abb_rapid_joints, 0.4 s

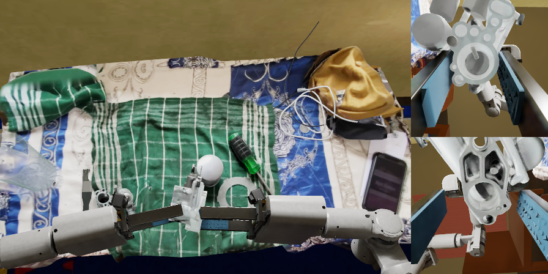R joints -79 79 75 -60 109 79 -15, 393 -56 207, 7 100 1, -12 2 -99, 58. L joints -94 -97 110 -81 -86 58 3, 404 -2 204, 19 -98 -1, 0 -1 100, 33. Camera 286 -10 865, 36 -7 -93, -5 -100 6
T_ROB_R: MoveAbsJ [-78.5,79.0,74.9,-59.6,109.3,79.2,-14.8], vmax, fine, tool0;
T_ROB_R: g_MoveTo 57.9;
T_ROB_L: MoveAbsJ [-93.7,-97.1,110.5,-80.8,-85.8,58.0,3.0], vmax, fine, tool0;
T_ROB_L: g_MoveTo 33.3;

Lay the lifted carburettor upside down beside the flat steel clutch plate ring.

T_ROB_R: MoveAbsJ [-83.2,67.1,77.7,-79.6,102.6,73.0,-9.3], vmax, fine, tool0;
T_ROB_R: g_MoveTo 67.3;
T_ROB_L: MoveAbsJ [-94.9,-92.8,119.9,-89.8,-69.6,54.0,1.2], vmax, fine, tool0;
T_ROB_L: g_MoveTo 0.0;
